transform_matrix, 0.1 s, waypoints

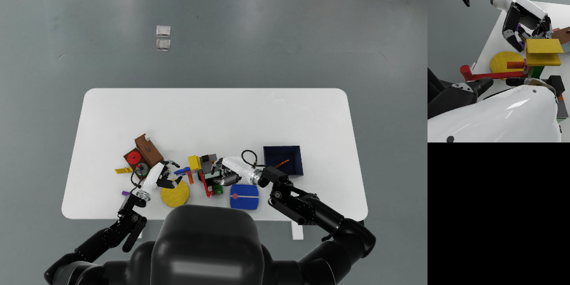R 337 -26 168, -21 83 -52, 97 24 -2, 17, tips -19 120 199, -20 164 220, -32 110 174, -53 115 167, -72 125 156. L 376 100 114, 24 -94 -26, 97 25 -2, 33, tips 30 110 190, 33 180 200, 39 126 149, 60 131 142, 82 135 135. Camera 15 -40 1221, 40 1 -92, -2 -100 -2
right matrix: -0.108 0.971 -0.215 0.337 0.510 0.240 0.826 -0.026 0.854 -0.020 -0.521 0.168; gripper: 0.017; thumb: -0.019 0.120 0.199; index: -0.020 0.164 0.220; middle: -0.032 0.110 0.174; ring: -0.053 0.115 0.167; little: -0.072 0.125 0.156
left matrix: -0.086 0.968 0.236 0.376 0.245 0.250 -0.937 0.100 -0.966 -0.022 -0.259 0.114; gripper: 0.033; thumb: 0.030 0.110 0.190; index: 0.033 0.180 0.200; middle: 0.039 0.126 0.149; ring: 0.060 0.131 0.142; little: 0.082 0.135 0.135

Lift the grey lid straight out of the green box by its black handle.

right matrix: -0.099 0.970 -0.223 0.352 0.481 0.243 0.843 -0.026 0.871 -0.024 -0.490 0.173; gripper: 0.024; thumb: -0.020 0.120 0.199; index: -0.020 0.163 0.220
left matrix: -0.082 0.968 0.237 0.378 0.247 0.250 -0.936 0.096 -0.966 -0.018 -0.259 0.114; gripper: 0.031
